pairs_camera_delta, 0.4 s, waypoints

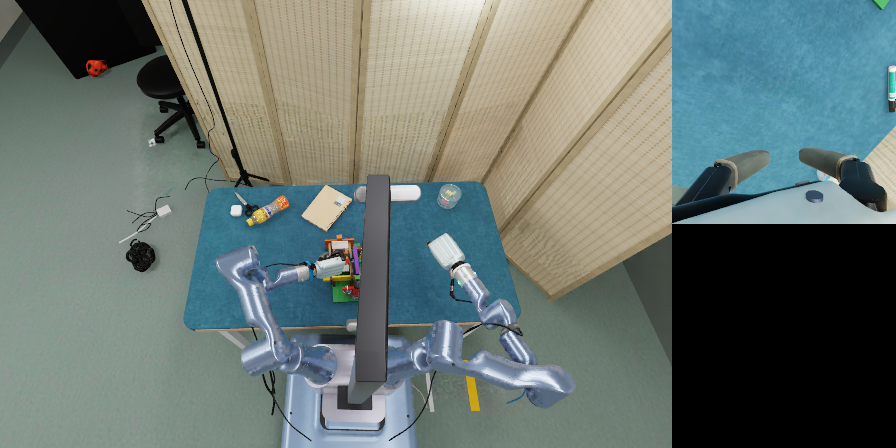R 357 104 1240, 5 19 98, -56 -81 18, 24, tips -6 73 133, -4 121 140, -12 86 85, -30 86 81, -49 91 78. L -13 117 1341, 4 -49 87, 99 15 4, 32, tips -8 68 135, -6 123 142, 5 86 85, 23 87 81, 41 93 78. Camera 1403, -1 -49 -87

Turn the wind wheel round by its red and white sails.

R: position x=+0 y=+0 z=+0 grip=+4 thumb thumb_x=+0 thumb_y=+1 thumb_z=+0 index index_x=+0 index_y=-1 index_z=+0 ring ring_x=+0 ring_y=+0 ring_z=+0 little little_x=+0 little_y=+0 little_z=+0 | L: position x=+1 y=+28 z=-2 rotation rx=-0.6 ry=+0.2 rz=-0.5 grip=-2 thumb thumb_x=+0 thumb_y=+0 thumb_z=+0 index index_x=+0 index_y=+0 index_z=+0 middle middle_x=+0 middle_y=+0 middle_z=+0
